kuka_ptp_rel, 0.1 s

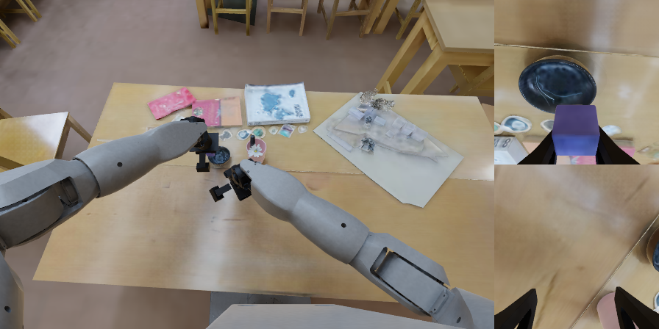R joints -22 -13 57 83 63 -21 69, 487 93 104, 22 14 -97, 83 49 26, 64. L joints 52 39 -86 -71 -69 -33 35, 638 205 97, 25 -7 -96, 1 100 -8, 30. Torso joints -132. Base. Head 0 63. Camera 162 58 902, 45 1 -89, 0 -100 -1

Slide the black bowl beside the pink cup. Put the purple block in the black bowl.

R: PTP_REL {A1 1.07, A2 -1.83, A3 0.03, A4 3.12, A5 0.00, A6 -0.18, A7 0.39}
R: GRIP(67.8)
L: PTP_REL {A1 0.26, A2 -1.61, A3 -1.07, A4 2.18, A5 -0.38, A6 0.90, A7 0.76}
L: GRIP(10.7)
